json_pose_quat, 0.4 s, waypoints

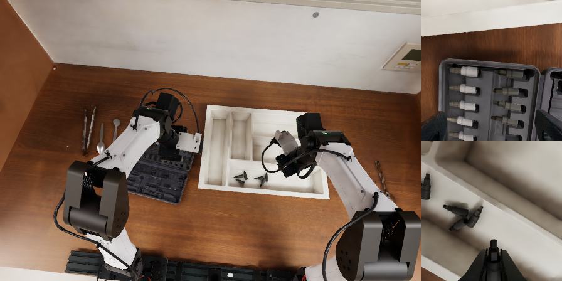R 340 -185 96, 8 17 -98, 52 -85 -10, 11. L 368 154 87, 8 -25 -96, -99 5 -10, 68. Camera 58 35 845, 43 3 -90, 10 -99 2
{"right": {"position": [0.340, -0.185, 0.096], "rotation": [0.070, -0.960, -0.266, -0.060], "gripper": 0.011}, "left": {"position": [0.368, 0.154, 0.087], "rotation": [0.056, 0.678, -0.723, 0.121], "gripper": 0.068}}

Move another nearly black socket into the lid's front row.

{"right": {"position": [0.354, -0.101, 0.125], "rotation": [0.271, -0.940, -0.205, -0.040], "gripper": 0.005}, "left": {"position": [0.362, 0.105, 0.126], "rotation": [0.152, 0.688, -0.661, 0.259]}}
